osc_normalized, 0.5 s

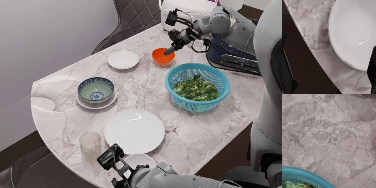R 456 -246 194, 80 12 -59, 15 -99 0, 121. L 376 341 97, 50 -45 -74, -43 -87 24, 71. Camera 158 802 875, 27 -70 -66, -93 -37 0

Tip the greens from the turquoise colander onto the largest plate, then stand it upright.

[-0.083, -0.046, -0.029, 0.035, 0.038, 0.014, -0.32, -0.001, 0.000, -0.002, 0.000, 0.000, 0.000, -0.19]
